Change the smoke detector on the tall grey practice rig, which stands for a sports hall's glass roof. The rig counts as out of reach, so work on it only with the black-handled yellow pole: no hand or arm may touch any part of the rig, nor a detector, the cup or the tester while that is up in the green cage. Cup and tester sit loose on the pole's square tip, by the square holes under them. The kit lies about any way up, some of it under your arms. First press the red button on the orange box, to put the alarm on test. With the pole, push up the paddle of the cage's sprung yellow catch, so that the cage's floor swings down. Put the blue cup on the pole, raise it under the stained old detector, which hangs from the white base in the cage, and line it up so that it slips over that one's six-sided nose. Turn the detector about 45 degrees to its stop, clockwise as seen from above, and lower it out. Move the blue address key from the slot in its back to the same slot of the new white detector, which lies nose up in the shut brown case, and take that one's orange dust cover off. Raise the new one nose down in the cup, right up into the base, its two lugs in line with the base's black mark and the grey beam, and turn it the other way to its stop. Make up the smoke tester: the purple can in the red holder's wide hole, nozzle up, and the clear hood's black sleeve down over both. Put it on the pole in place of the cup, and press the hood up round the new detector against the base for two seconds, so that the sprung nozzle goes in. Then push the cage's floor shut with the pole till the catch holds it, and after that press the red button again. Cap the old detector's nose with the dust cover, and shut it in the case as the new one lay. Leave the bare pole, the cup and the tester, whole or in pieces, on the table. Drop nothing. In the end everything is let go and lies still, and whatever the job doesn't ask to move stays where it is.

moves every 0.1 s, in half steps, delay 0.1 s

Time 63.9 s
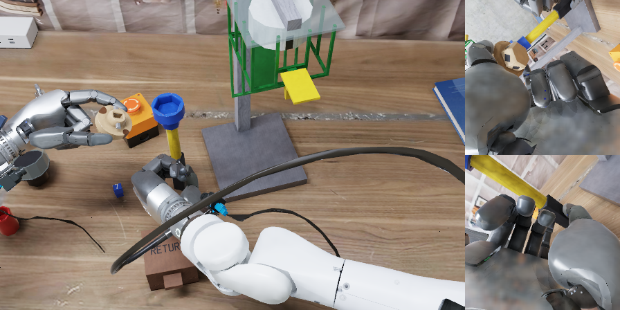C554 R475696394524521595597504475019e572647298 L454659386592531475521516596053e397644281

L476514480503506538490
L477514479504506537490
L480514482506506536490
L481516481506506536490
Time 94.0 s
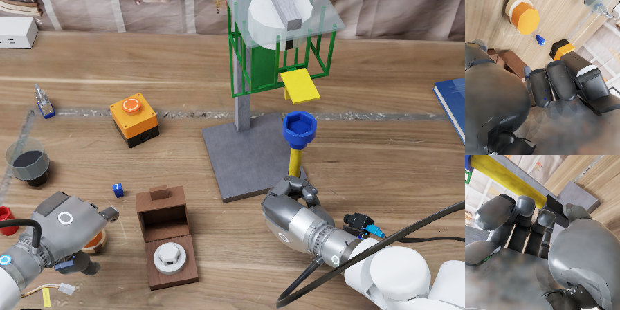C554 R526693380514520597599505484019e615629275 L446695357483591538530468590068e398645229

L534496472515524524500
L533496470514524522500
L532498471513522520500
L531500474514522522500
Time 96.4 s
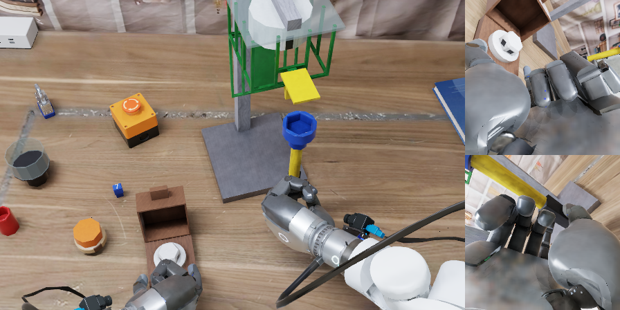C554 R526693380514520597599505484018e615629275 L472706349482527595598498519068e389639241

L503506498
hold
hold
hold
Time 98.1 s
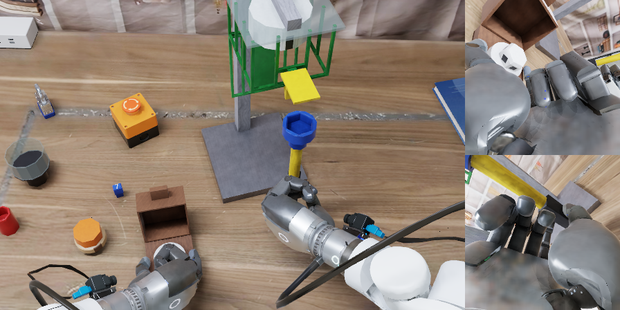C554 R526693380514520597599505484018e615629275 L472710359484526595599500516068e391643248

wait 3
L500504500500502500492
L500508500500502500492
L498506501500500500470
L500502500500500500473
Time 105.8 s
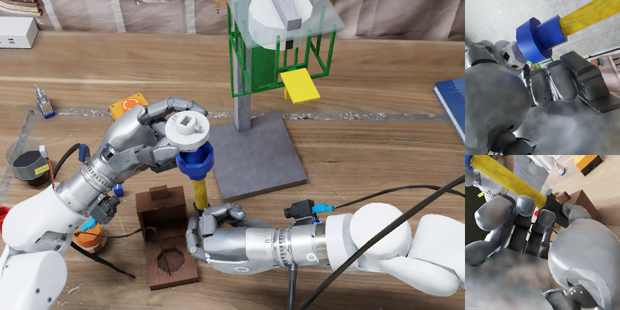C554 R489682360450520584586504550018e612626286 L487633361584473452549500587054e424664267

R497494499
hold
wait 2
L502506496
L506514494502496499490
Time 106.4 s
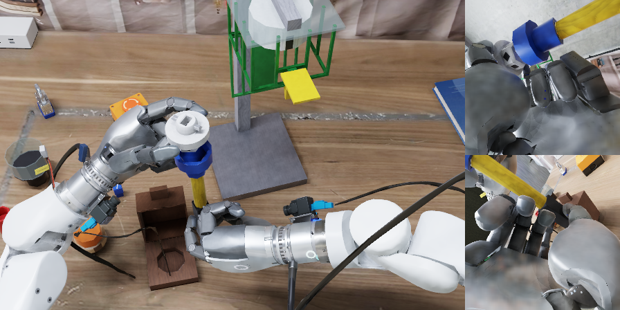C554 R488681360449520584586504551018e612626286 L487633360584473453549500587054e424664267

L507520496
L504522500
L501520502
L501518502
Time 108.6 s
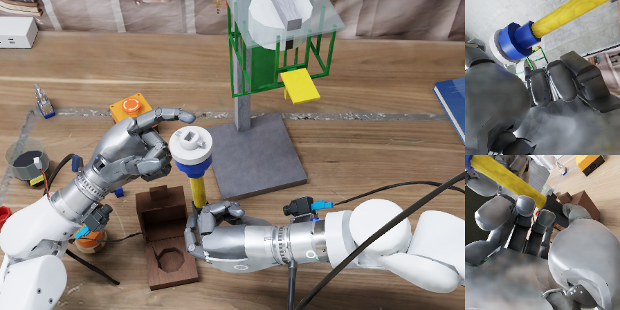C554 R488681360449520584586504551018e612626286 L480642363584472453548499587071e425664271

L479506515e478488518
L483530515501494516460
L474552523501484528460
L462556530501478532487
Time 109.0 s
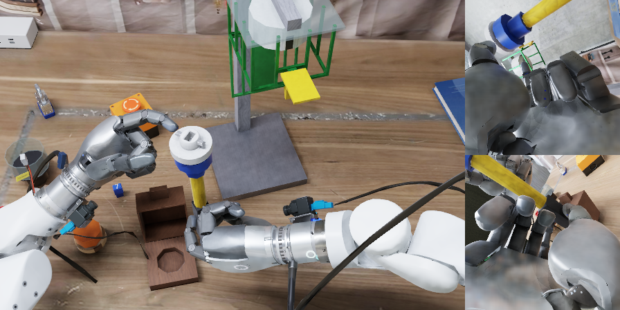C554 R488681360449520584586504551018e612626286 L475646367587479456545501589039e421662274

L460558527501480532500
L461556524501480532500
L460556527501480532500
L463556523501480532500
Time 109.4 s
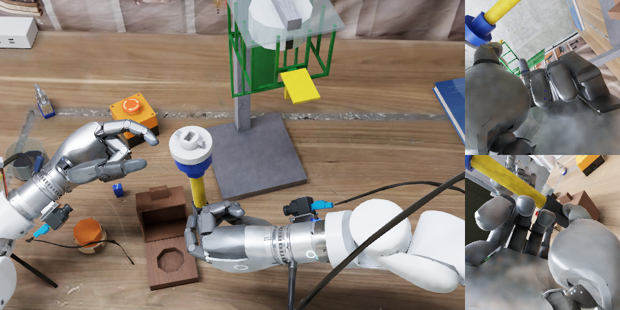C554 R488681360449520584586504551018e612626286 L468658373595502470530509595031e414659272

L464554525501480532500
L463554523501480532500
L464552525503480531500
L465552524503480531500
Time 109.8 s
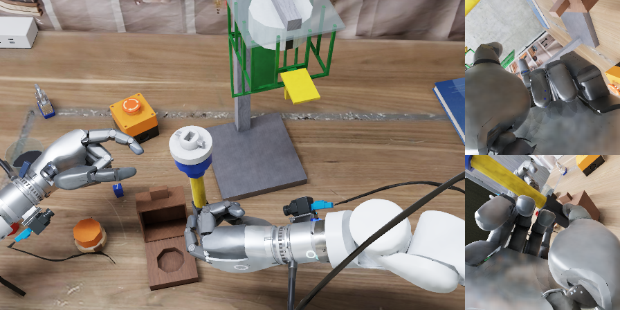C554 R488681360449520584586504551018e612626286 L461670378595525484512513598031e408657268

L465552524501482532500
L464552522501482532500e474484481
L465552524503480531500
L476544515501486525500
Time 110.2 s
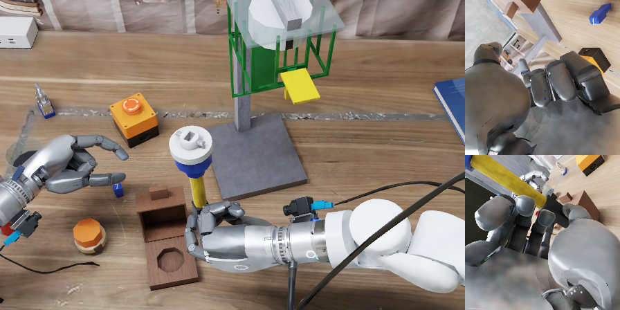C554 R488681360449520584586504551018e612626286 L453681384588548499495512599031e404655265

L486530508501490516500
L487522510501492513500
L485522509499492514500
L483524511499492514500
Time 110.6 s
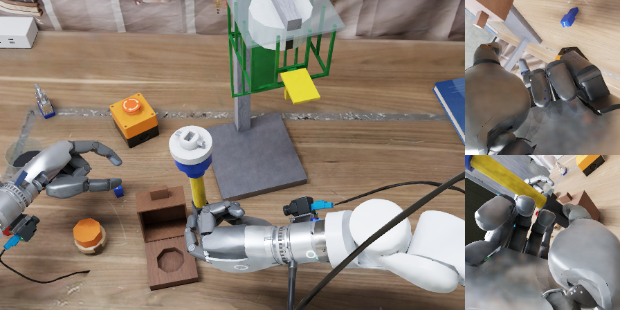C554 R488681360449520584586504551018e612626286 L450688387581559506486510598031e403654262

L485524509501492513500
L486524511501490513500
L487524510499490514500
L489524509499492514500
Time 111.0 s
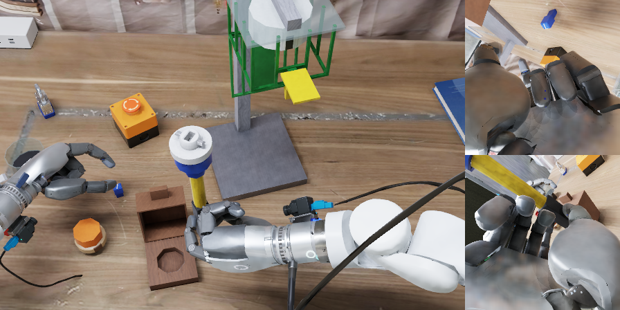C554 R488681360449520584586504551018e612626286 L446693389573567511478508597031e402654261

L489524509501492513500
L489526509501492513500
L488526507499492514500
L495516503500496507500
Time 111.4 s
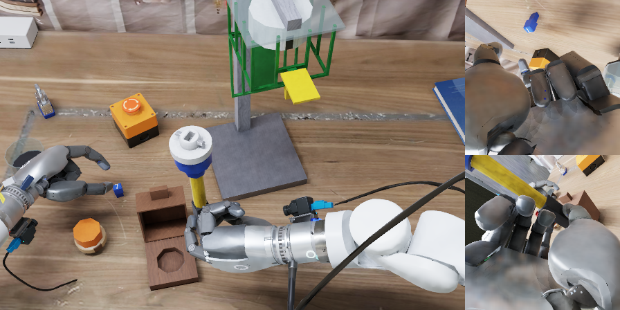C554 R488681360449520584586504551018e612626286 L443698391565574516471504596031e402654260

L498512504500496504500
L493518507501494509500
L494518506499494510500
L498508501
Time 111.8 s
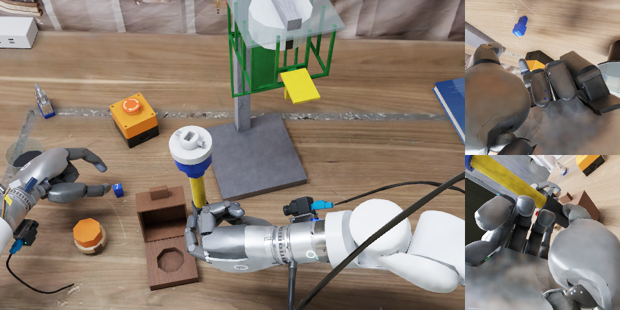C554 R488681360449520584586504551018e612626286 L441701393559578519467502595031e403654259

L498508501499498503500
L495512503500498504500
L496514505500496507500
L494514506500496507500
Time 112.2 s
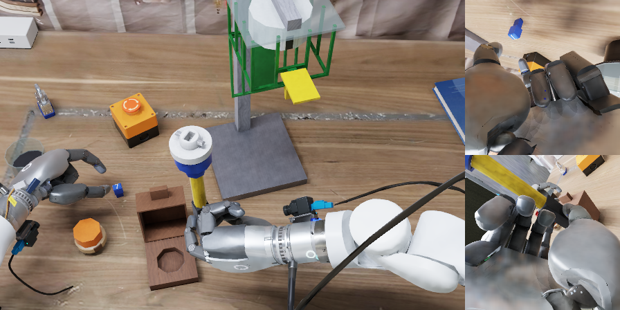C554 R488681360449520584586504551018e612626286 L441703393557580520466501594031e403654259

L499506506
L499502503
hold
hold
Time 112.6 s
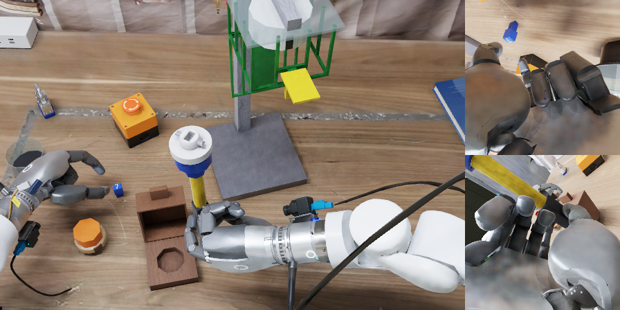C554 R488681360449520584586504551018e612626286 L440704394554582521465500594031e403655260

hold
L505510504
L510518505
L515522505
L515522505
L509512504
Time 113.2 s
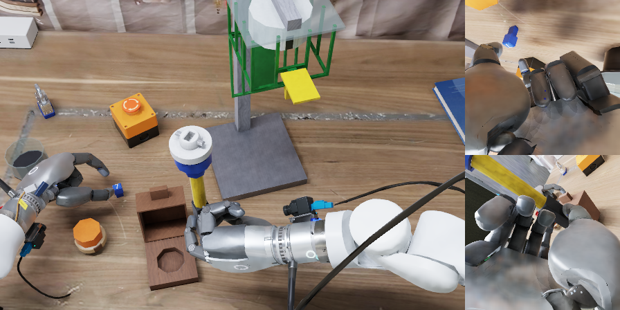C554 R488681360449520584586504551018e612626286 L442708395554582521464500593031e405656261

L509512504
L508512505
L509514504
L509514504
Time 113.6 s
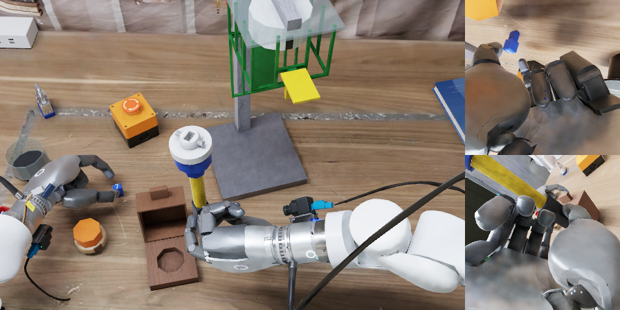C554 R488681360449520584586504551018e612626286 L443710395554582521465500593031e406656262

L509512504
L509512504
L507510503
L504506502
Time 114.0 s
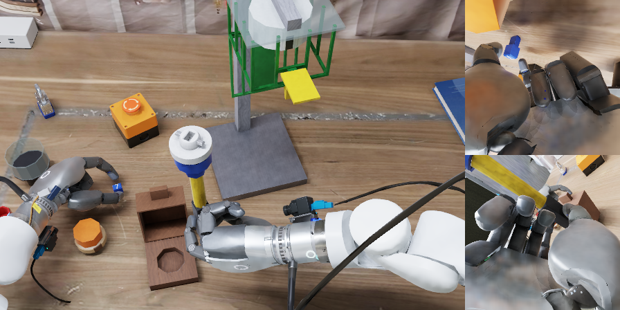C554 R488681360449520584586504551018e612626286 L445713396554582521465500593031e407657263

hold
hold
hold
hold
L500500500500498500468
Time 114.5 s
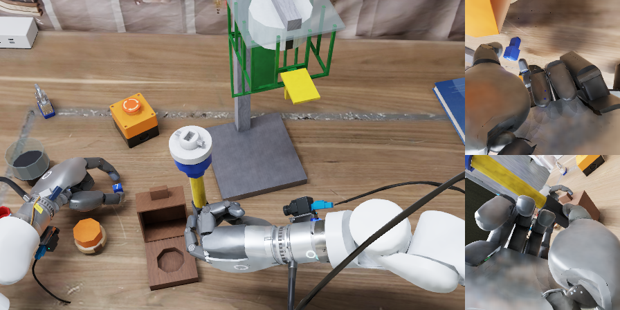C554 R488681360449520584586504551018e612626286 L445713396554582521465500594031e407657264

L500500500500498500468
L502500499500500500492
L501500497500500500492
L499500498500500500492
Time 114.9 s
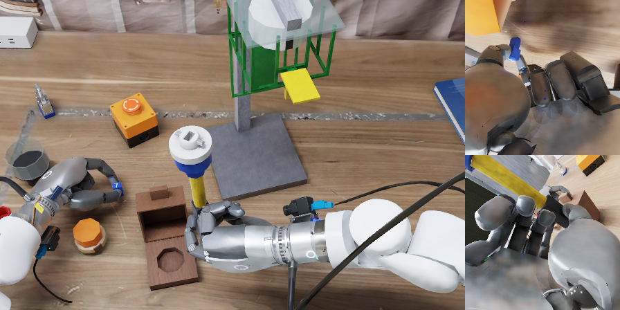C554 R488681360449520584586504551018e612626286 L445713396554582521464500593011e407657264

L499476498
L498452501
L499454503
L499470503
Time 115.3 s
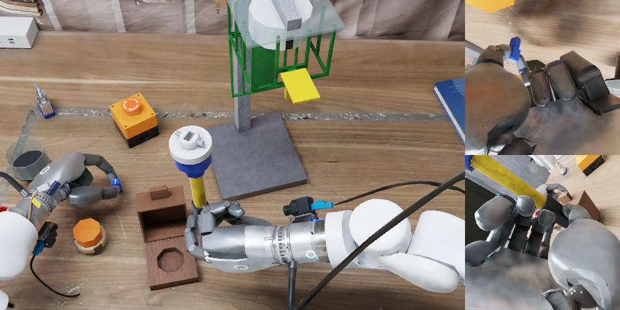C554 R488681360449520584586504551018e612626286 L446708396554582521464500593011e406657262

R500496512500508500490 L506460499
R501490525500516500490 L511438498
R501488525501516502490 L513426502
R500488523501518502490 L514426501
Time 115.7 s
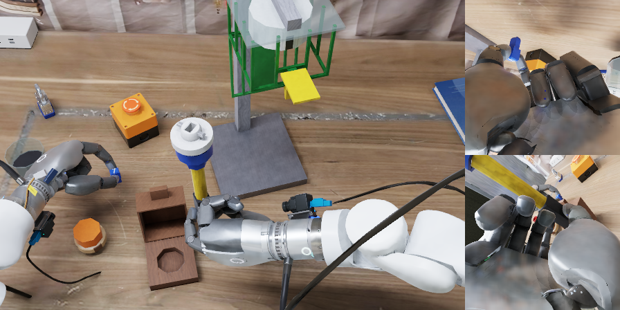C554 R489679363455520587589504545018e612626286 L447699396554582521464500593011e405656260

R501490525500520500490 L513426499500502500492
R498488523500516500490 L513428499
R499488524500516500490 L513428502
R501490528500518500490 L516426499502502499492
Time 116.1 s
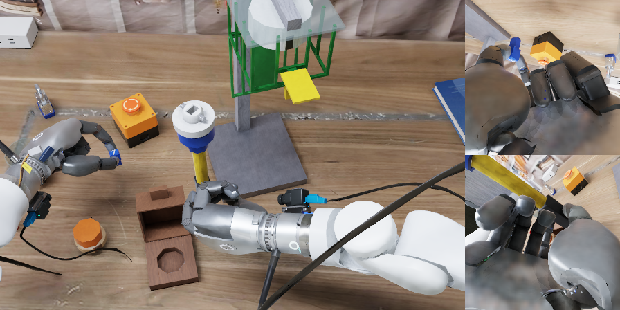C554 R489677369467519593595504532018e610627287 L450685396554582520465501594011e403655260

R501490525500518500490 L514428501
R500490519500516500490 L512424504
R499490517500512500490 L515422502502502499492e483484518
R498492515500510500490 L515424502e481482519
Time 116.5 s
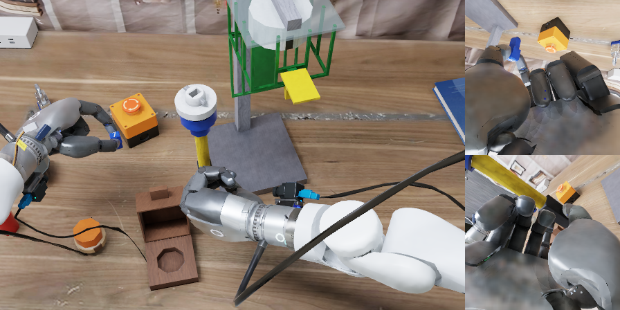C554 R489675374479519596598504520018e608629289 L452672396555581519466501594011e401653261

R500494519500512500490 L513424502
R500494519501514502490 L514422501503502501492
R499494517501512502490 L515424502
R496500517500512500490 L515424502
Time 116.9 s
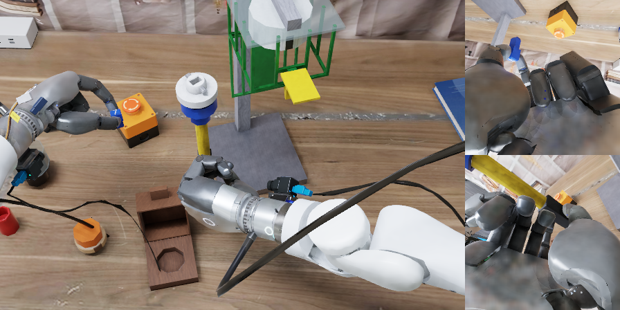C554 R489674378488519597599505512018e606631291 L455658395555581519467501594011e398650265

R494502520499512498490 L517422501500502500492
R492502517500512500490 L517424501
R492502517502510499490 L515424502
R491506515500510500490 L516424499502504499492
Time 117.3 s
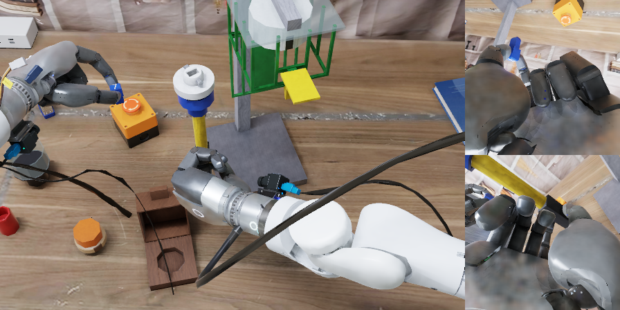C554 R488674381496519598600505503018e602633293 L458645396555582518467501594011e397647272

R491508515500510500490 L518420498
R494508509500506500490 L510442501
R494508509499506498490 L514442501
R493510511499508498490 L518438498
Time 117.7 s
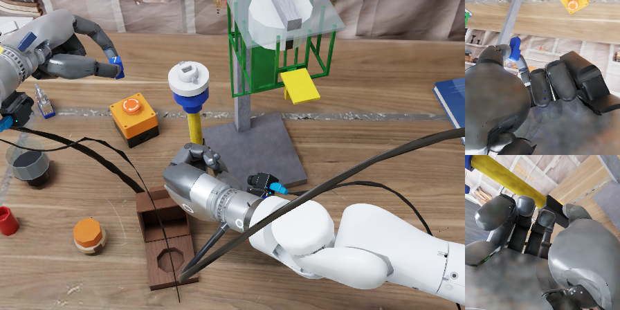C554 R486675384502519598600505497018e598636295 L460632395555581518468501595011e395643279

R488510512500508500490 L521422499
R493508507 L516444499503504501492
R491510508500506500490 L525450499
R488514512502508499490 L534446498500504500492
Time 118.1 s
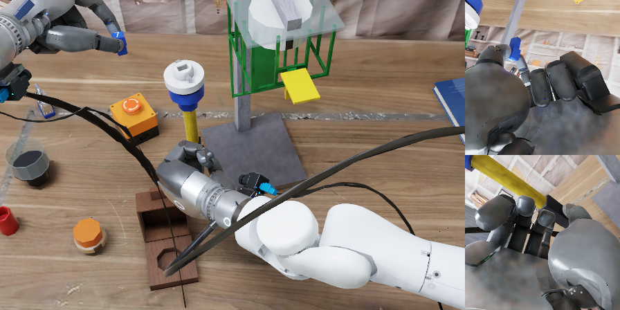C554 R484676385505519598600505494018e594637296 L463621395556581518469500595011e394639286

R487514510501506497490 L534448498
R485516509499508498490 L529480498
R482518513500510500490 L528508497500504500492
R480520513500510500490 L528520497
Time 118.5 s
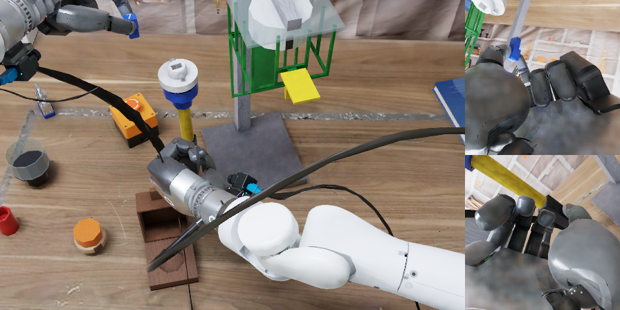C554 R482678389512518598599505487018e588640298 L469614395556581517471500596011e395634293

R480522513499510498490 L525522499
R488514507 L517516497
R489512505500504500490 L514518496497502499492
R491514508500506500490 L512516500
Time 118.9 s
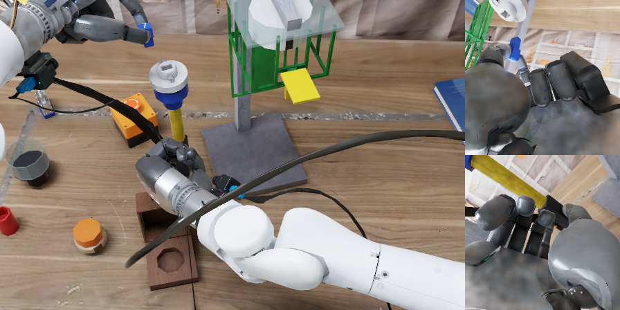C554 R478680391517519597598505482018e582643299 L473617395556581516472500596011e396636293

R486514508500506500490 L513518499500502500492
R491508505 L507512500
R495502503 L504512500e496500493
R496498505499504498490 L503514501e495500491
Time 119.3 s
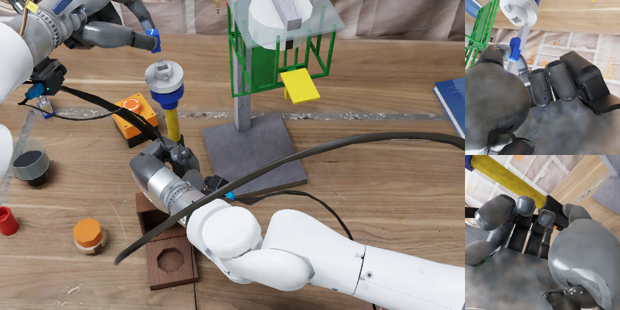C554 R476682392520519596598506479018e578644299 L475620395556581515473500596011e397637293

R494494506 L502518499
R493490507502504499490 L503518498
R498492508 L502514499
R500498504 L502508499
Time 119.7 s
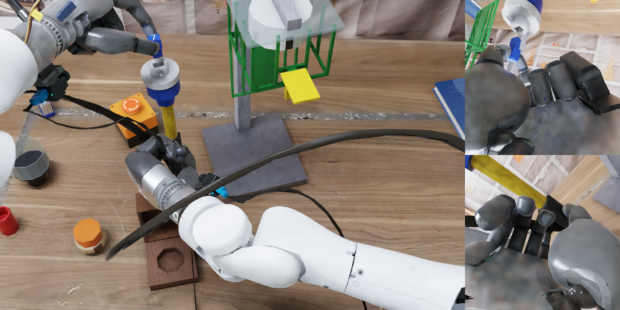C554 R475681393522519596597505476018e575645300 L475622395556581516473500596011e397638291

R502498503
hold
hold
R504500502
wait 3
L497506499507502500492
L494512499514504501492
L492520498507502500492
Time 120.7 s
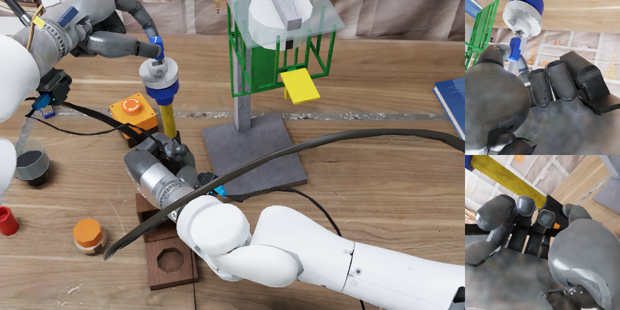C554 R475681393523518596597505476018e575645300 L476623395556581518474496597011e397639289

L493520500
L497512502
L500512500
L500512500
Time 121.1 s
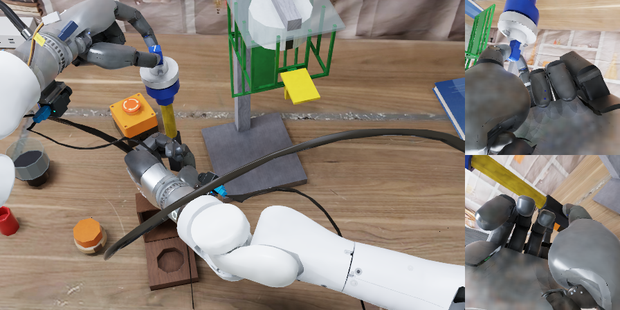C554 R475681393523518596597505476018e575645300 L475627394556580519475495597011e397642285

L500514500
L498510501
L500504500
hold
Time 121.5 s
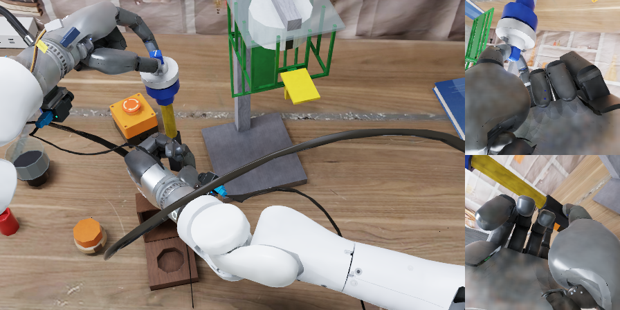C554 R475681393523518596597505476018e575645300 L475629394556580519475495597011e397643284

hold
L500500500500500500525
L500500500500500500525
L500500500500500500515
hold
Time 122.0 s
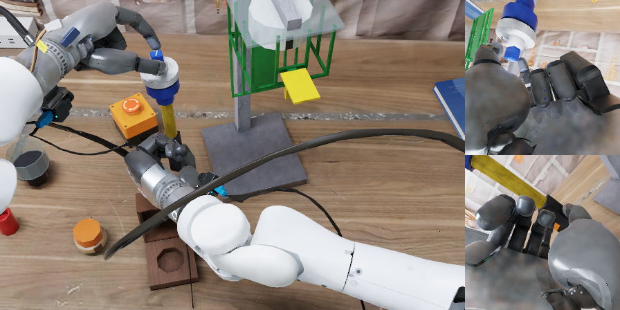C554 R475681393523518596597505476018e575645300 L475629394556580519475495597029e397643284

L489486497
L480472494
L474460492
L473458491
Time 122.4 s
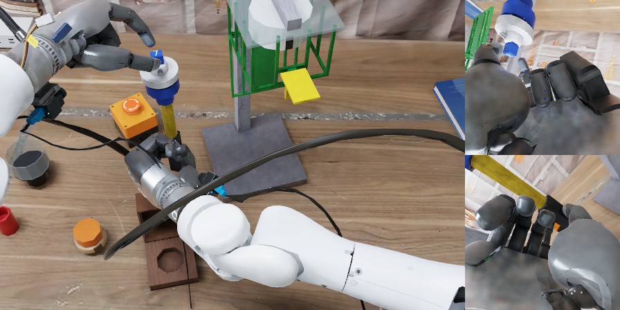C554 R475681393523518596597505476018e576645300 L473626394557580519475495597030e396642284

R526510493 L483472496
R553520484 L493486500
R556524484 L501496497
R554526481 L495504496501500497500
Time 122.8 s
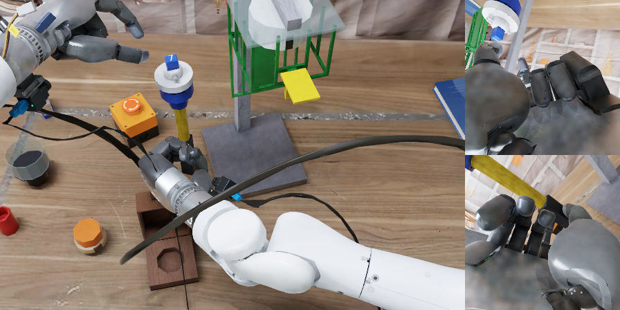C554 R482683392523518596597505475018e581645298 L470622393556580519474495597030e395641283

R557524479501496502490 L491512496500500496500
R554526481 L491516496
R557526481 L487516498500500496500
R560524479 L488518496501502494500
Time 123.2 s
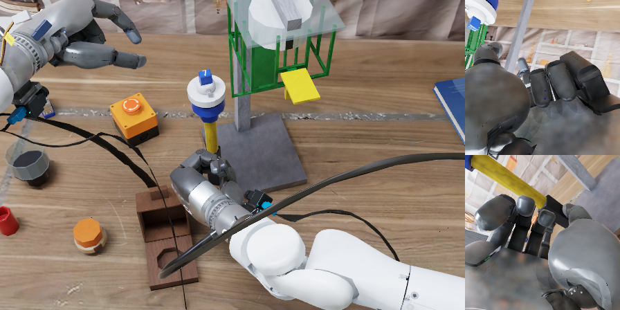C554 R493687389522518596597505477018e591644292 L469624392558579519475495597030e395642280

R555522483 L486518497
R540516489 L485520498497500495500
R526506493 L483522496499500494500
R527502498 L482526497499500494500
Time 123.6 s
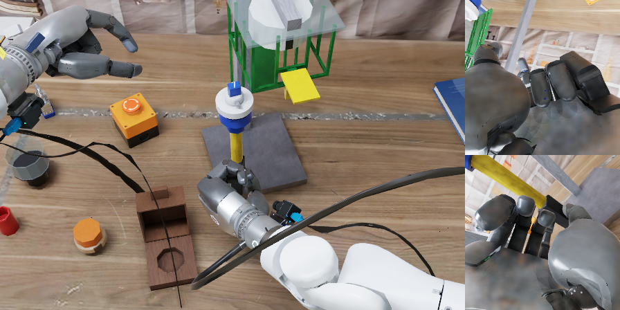C554 R502690387522518596597505477018e598642287 L467628392561577518476496597030e396645276

R529502501 L481526495499500494500
R528498504500498500490 L481526495500500493500
R528496504 L481526495500500493500
R530494507 L481528495499500494500
